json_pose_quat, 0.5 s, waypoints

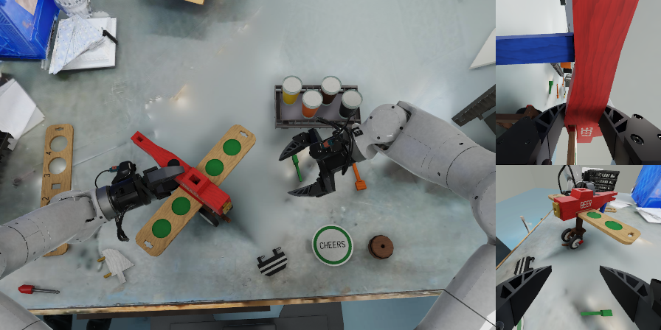R 418 -111 134, -14 78 -61, 98 18 0, 82. L 425 138 152, 34 -94 3, 2 4 100, 46. Camera 120 6 1026, 34 -2 -94, -5 -100 0
{"right": {"position": [0.418, -0.111, 0.134], "rotation": [0.337, -0.576, -0.689, -0.282], "gripper": 0.082}, "left": {"position": [0.425, 0.138, 0.152], "rotation": [0.708, 0.685, 0.131, 0.110], "gripper": 0.046}}

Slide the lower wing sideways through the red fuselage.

{"right": {"position": [0.418, -0.110, 0.134]}, "left": {"position": [0.422, 0.134, 0.129], "rotation": [0.701, 0.694, 0.120, 0.116], "gripper": 0.000}}
